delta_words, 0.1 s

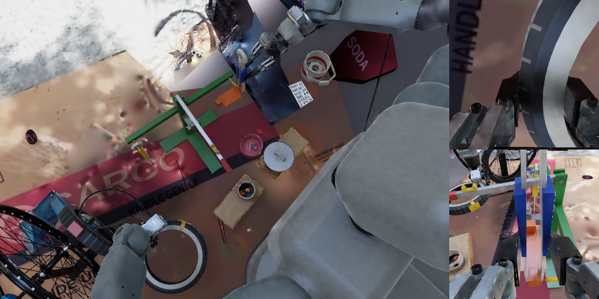R 57 958 490, -73 47 -49, -56 0 83, 26. L -259 1265 23, -2 99 10, 68 9 -73, 32. Camera 1365, 0 97 25, 100 0 0

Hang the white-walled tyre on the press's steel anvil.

R right 0 tipaway 0 close 13 L right 15 up 12 away 13 tipaway 11 ccw 3 close 22
